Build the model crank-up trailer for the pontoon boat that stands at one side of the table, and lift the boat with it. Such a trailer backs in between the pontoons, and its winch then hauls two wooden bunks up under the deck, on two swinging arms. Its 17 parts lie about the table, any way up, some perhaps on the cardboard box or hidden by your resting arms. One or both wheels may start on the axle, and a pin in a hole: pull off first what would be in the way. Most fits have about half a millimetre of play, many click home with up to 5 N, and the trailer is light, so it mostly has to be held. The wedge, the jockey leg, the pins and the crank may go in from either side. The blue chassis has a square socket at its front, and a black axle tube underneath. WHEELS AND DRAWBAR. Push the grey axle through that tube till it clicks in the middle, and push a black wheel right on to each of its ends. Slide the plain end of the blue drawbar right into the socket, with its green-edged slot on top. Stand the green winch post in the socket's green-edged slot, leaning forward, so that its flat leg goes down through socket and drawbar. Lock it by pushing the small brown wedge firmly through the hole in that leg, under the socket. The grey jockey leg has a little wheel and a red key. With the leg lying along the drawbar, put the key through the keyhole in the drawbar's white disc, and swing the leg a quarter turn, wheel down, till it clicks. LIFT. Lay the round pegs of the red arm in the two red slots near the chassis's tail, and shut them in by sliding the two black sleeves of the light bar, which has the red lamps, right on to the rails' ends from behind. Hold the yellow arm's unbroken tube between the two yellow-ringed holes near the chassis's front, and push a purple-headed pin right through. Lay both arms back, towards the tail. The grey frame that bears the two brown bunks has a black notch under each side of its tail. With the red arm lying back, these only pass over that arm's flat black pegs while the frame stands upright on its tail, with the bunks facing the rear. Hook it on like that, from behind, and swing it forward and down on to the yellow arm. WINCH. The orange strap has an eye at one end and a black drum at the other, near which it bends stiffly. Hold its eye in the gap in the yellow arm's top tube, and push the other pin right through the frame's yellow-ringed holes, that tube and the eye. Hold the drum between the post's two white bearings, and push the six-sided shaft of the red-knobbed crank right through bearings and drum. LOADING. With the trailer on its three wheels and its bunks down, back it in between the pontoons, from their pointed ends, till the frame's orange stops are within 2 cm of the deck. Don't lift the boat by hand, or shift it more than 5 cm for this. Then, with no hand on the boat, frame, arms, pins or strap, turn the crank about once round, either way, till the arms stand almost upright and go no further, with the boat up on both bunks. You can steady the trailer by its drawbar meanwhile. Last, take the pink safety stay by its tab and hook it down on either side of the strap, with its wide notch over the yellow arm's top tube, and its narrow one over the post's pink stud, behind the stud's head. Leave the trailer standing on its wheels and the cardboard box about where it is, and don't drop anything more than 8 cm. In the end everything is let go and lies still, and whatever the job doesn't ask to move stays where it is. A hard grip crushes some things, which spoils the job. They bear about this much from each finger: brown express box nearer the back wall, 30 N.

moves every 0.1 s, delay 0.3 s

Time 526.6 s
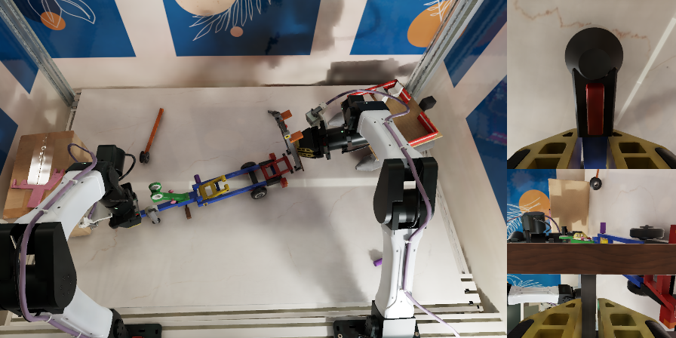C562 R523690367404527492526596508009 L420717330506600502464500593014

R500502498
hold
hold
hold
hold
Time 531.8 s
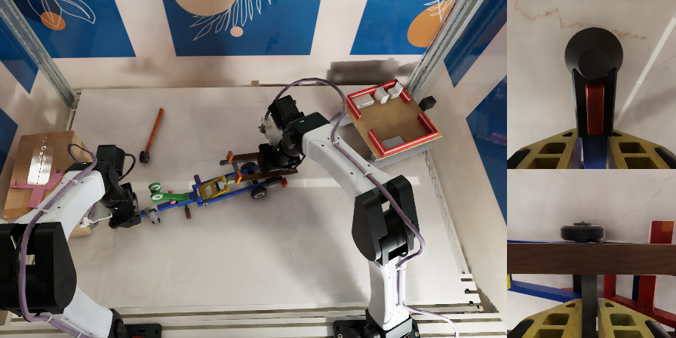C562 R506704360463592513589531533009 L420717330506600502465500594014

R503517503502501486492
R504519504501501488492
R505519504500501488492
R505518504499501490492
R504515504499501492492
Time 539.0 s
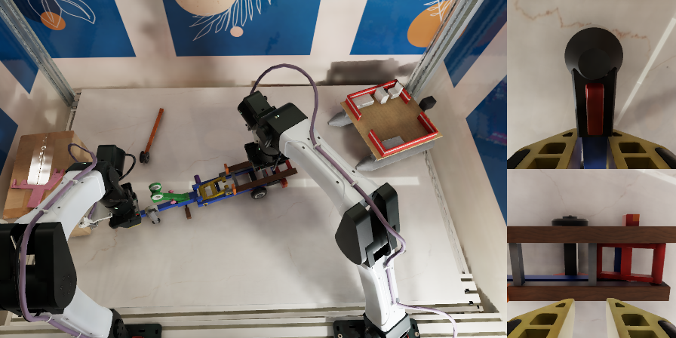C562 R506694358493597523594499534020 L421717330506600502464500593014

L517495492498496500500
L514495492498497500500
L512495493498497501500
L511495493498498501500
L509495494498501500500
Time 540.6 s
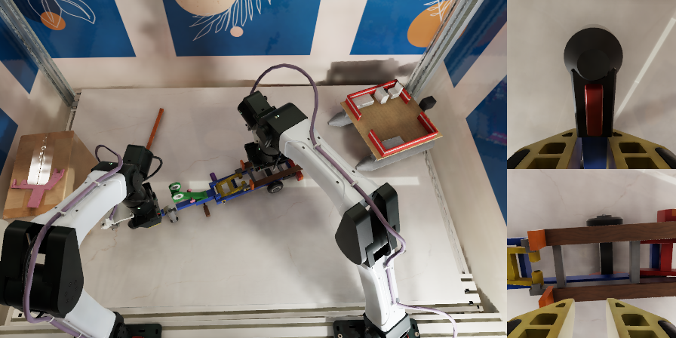C562 R506694358493597523594499534020 L433717330505600503461499592014

L500496501
L500497501
L500498501
L500498501
L500498501
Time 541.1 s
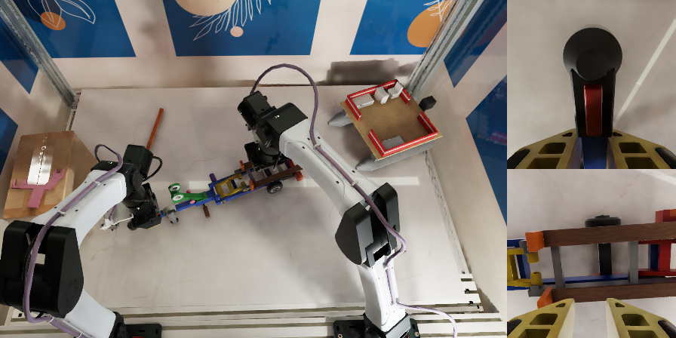C562 R506694358493597523594499534020 L433716329505600501461501592014

L500498501
L500498501
L500498501
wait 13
L500500500
hold
hold
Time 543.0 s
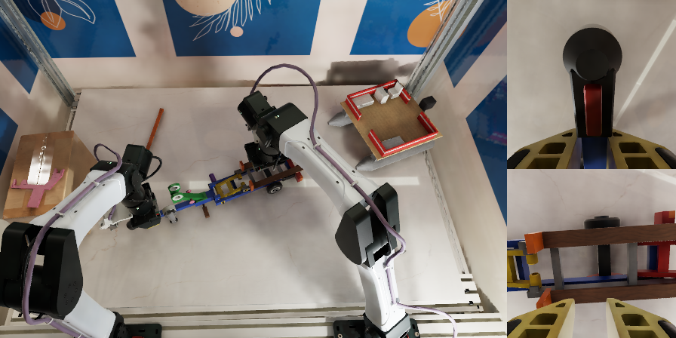C562 R506694358493597523594499534020 L433715329505600502462500592014

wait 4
L500504500
L500507500
L500507500
L500507500
L500506500
L500506499
L500505499499500500519
L500504499499499500519
L500503500499499500510
L499503500
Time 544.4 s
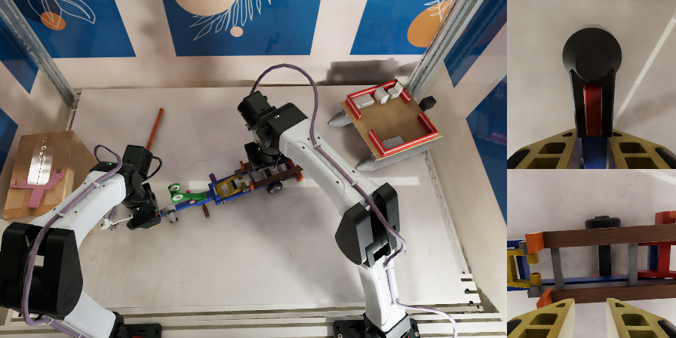C562 R506694358493597523594499534020 L433716329505600503462499593018

L499503500
L499503500
L499503499
L499503499
L498494499
L498486499
L498478498
L498471498
L498474498
L498480496
L498484494
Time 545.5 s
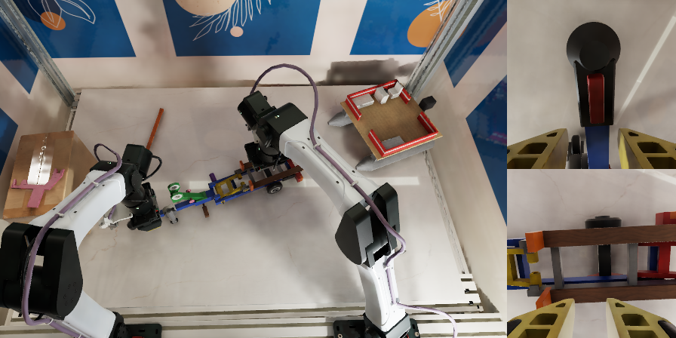C562 R506694358493597523594499534020 L433715329505600503463500593032

L498485495
L498485496
L498485497
L498487499
L498492499
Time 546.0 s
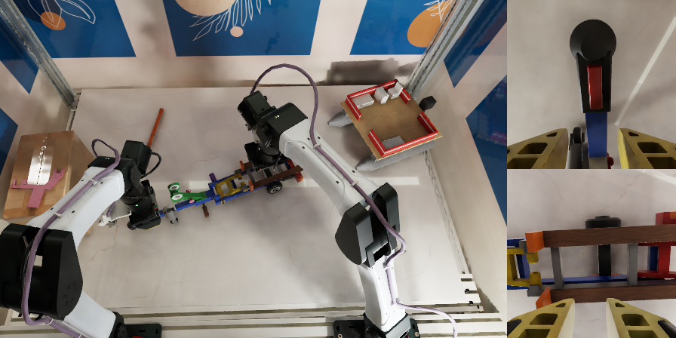C562 R506694358493597523594499534020 L433712329505600501463501593032

L498498499
L498501499
hold
hold
hold
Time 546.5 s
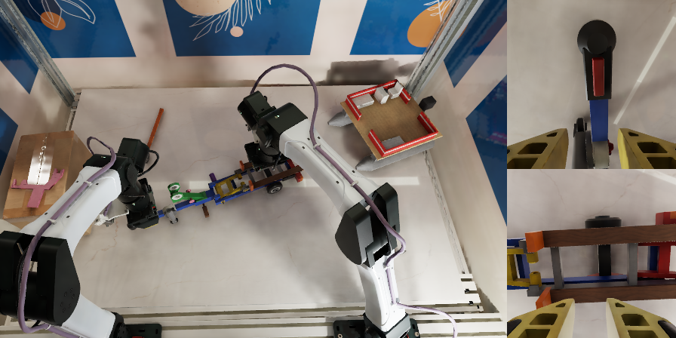C562 R506694358493597523594499534020 L433709328505600502463500593032

hold
R503495496500501500500 L500496505502503500500
R507489492500503500500 L499491509504506500500
R516493484502510500500 L498487516507512499500
R524493479504516501500 L497486521509518499500
R529491476508521501511 L497488523511522500495
R526486484513524503511 L499490526512524500495
R516484495514520505505 L501493522511520500500
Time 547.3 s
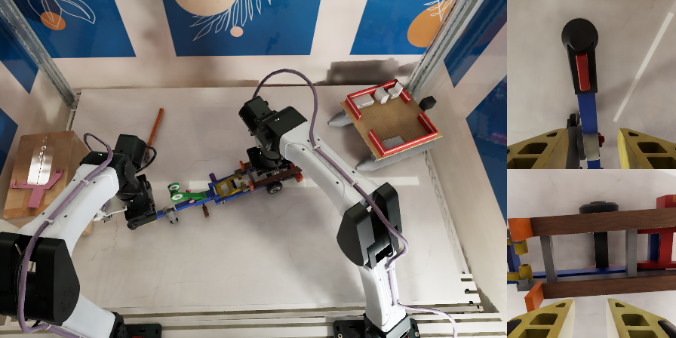C562 R510697354497598518595497531020 L432706331506600505467497594032

R515489495514520504500 L501493528513520500500
R517493492513522504500 L501493533515522501500
R515493492511518503500 L501493531514518500500
R517491491512520503500 L501494534515520501500
R519492491513521503500 L500496536516521502500
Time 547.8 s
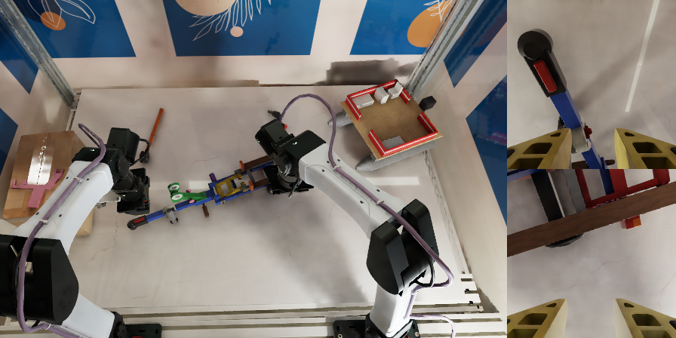C562 R523700343506598521599492507031 L430704336507599511489490599028

R516493491511518503500 L501497533514518502500
R519493490511520503500 L501498535515519502500
R520494489513522502500 L501499538516521503500
R518495491511518502500 L501500535514518503500
R520495489511520502500 L500501537515519504500
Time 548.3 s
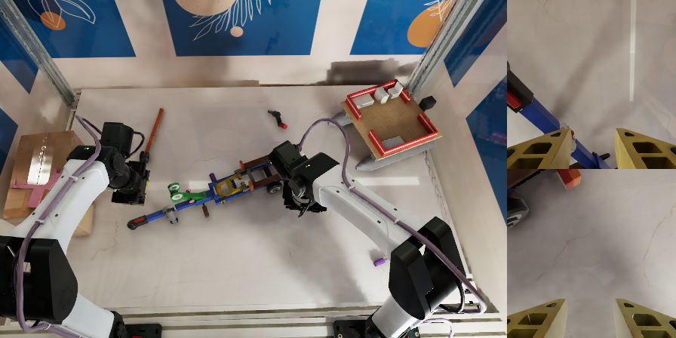C562 R532703334514596524598490485031 L429701342508597521510478597028

R523496488511521501500 L500502539516520505500
R520496490510519501500 L501501536515518504500
R523497488510520501500 L501502537515519505500
R526498486511522501500 L501503538516520506500
R524498488510519500500 L500503536515517505500
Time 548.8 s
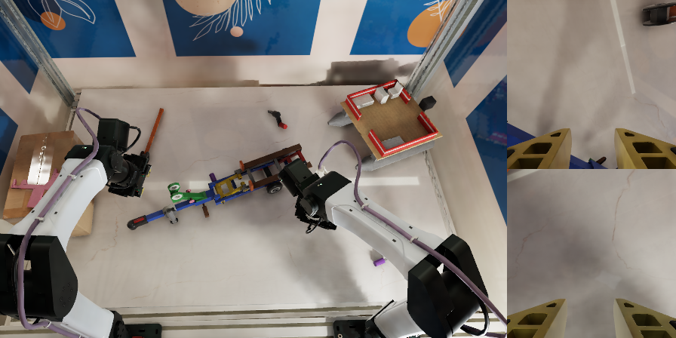C562 R541705326521594526592490462031 L428701349509595530530468590028

R526498487510521500500 L500503538516518506500
R528499486510523500500 L500504539517520507500
R525500487509519500500 L501505535515517506500
R527500486509521499500 L500506536515518507500
R530501483509523499500 L500506537516519509500
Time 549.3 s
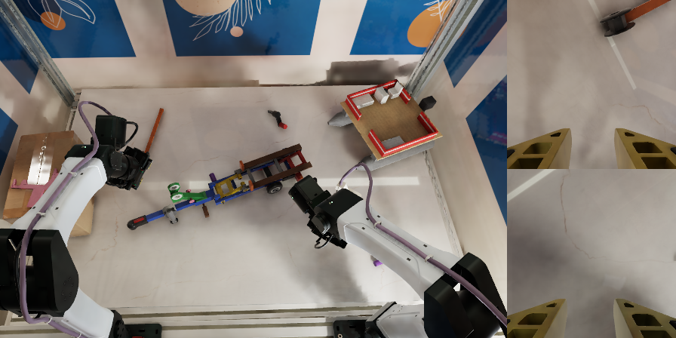C562 R550708318528593526582491443031 L427700356510591539548461579028

R526500486508520499500 L500506533515516507500
R529500483508521498500 L500506535516517508500
R531501480508522498500 L500506536517519510500
R529501481506519497500 L500509532514516509500
R530501480505520497500 L500511533515517510500
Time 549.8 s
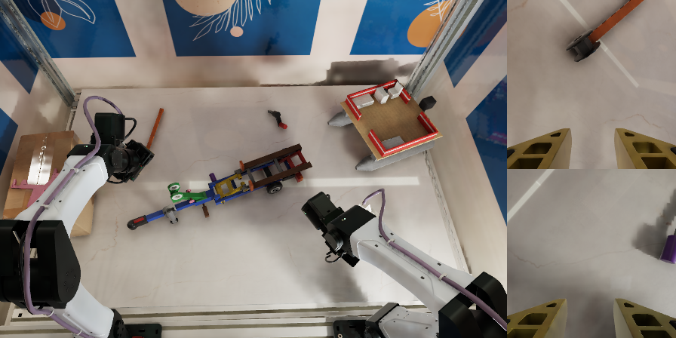C562 R559711311534591524567494426031 L426701364510587548565458563028

R531502479505520497500 L500511535517519512500
R531503477505519496500 L499511539519521514500
R528501479504517496500 L499511541520522515500
R519498488503512497500 L499511542521522516500
R513496493502508497500 L499510542522521517500
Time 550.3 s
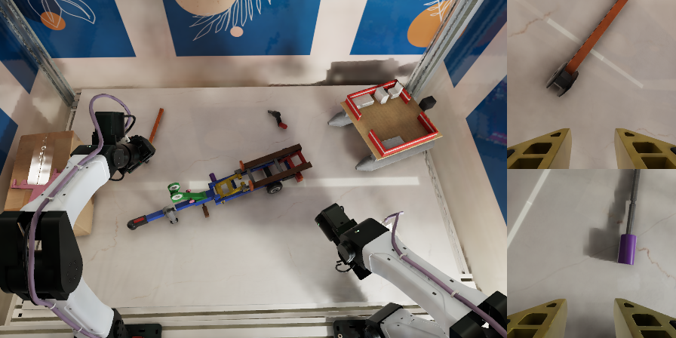C562 R569715303540590520548498412031 L425702372510582556579459545028

R509495495501504497500 L499511541522521518500
R508495496501503497500 L499510541522520519500
R508495496501502497500 L498510541522520520500
R508495496501502497500 L499510539522519519500
R507496496500502497500 L499506532519515515500
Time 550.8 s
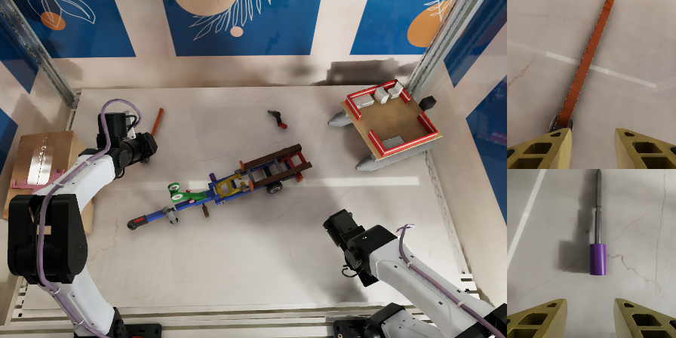C562 R573716300542589518538500407031 L423707382510575566593470519028

R505497496 L500504529518513513500
R503499498 L501502527517511512500
L502504526516510511500
L502505523514509509500
L502503521513508507500
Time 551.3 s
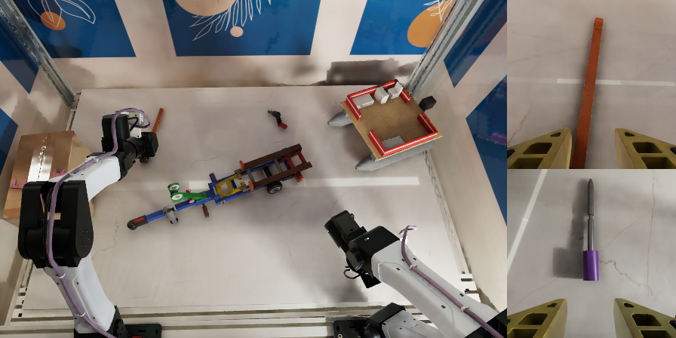C562 R575714299545588518536500407031 L422712390509567574599487500028

L501501520513507506500
L502501520513506506500
L502502519513506506500
L502501518512505505500
L503499516511504503500
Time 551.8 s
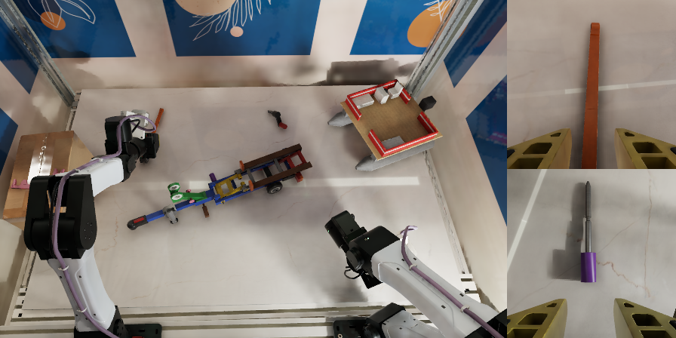C562 R575714299545587517536500407031 L421715394509564576600495492028

L503496515510503502500
L503496514510503502500
L503496513510503502500
L503496513510503501500
L503496511508502501500
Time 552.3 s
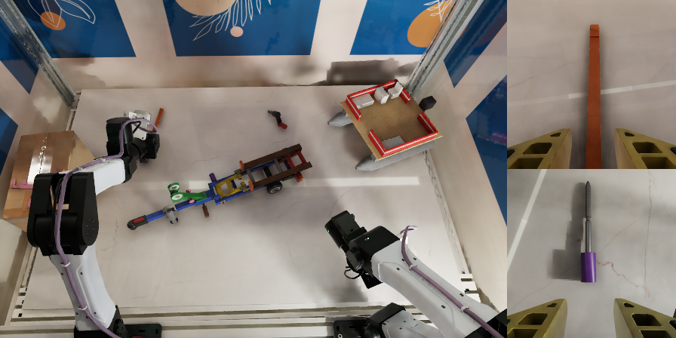C562 R575714299545587517536500407031 L421717395509562578599499489028

L502493510508502500500
L502490508507501500500
L502490507506501500500
L501493504504500500500
L501497501
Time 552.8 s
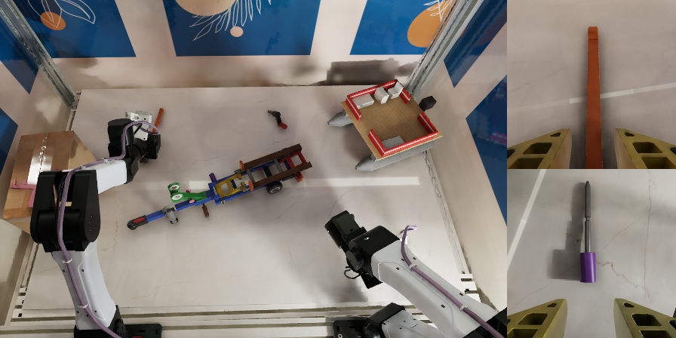C562 R575714299546587517536499407031 L421718397510559580599501487028

L501500500
L501502498
L501503498
L500503498
L500502498
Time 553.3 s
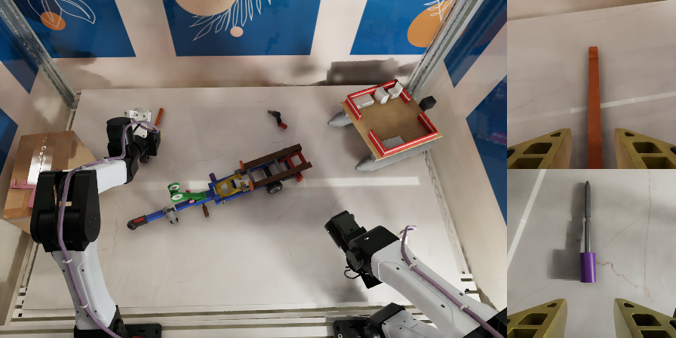C562 R575714299546587517536499407031 L421715399510555583599501487028

L500502498
L500502499
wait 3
R502505502 L502504506
R505511503500499501500 L504508513
R506516504 L505512519
R506519502500497502500 L504508522
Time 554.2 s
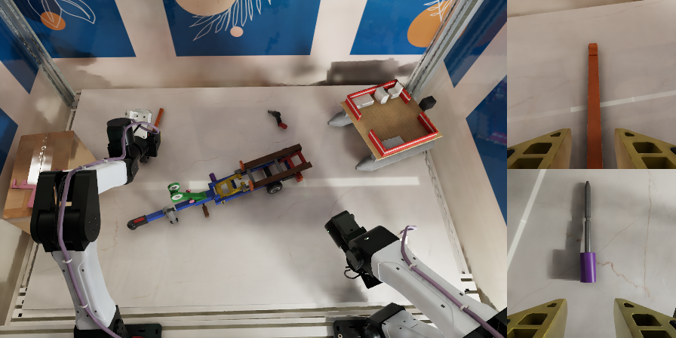C562 R575714299546587517536499407031 L422716399510555583599501487028

R504518502500497502500 L504508519
R501513503500497502500 L504504513
R499511503500497502500 L504502512
R500512502500497502500 L503501511
R501514500499497502500 L503502512
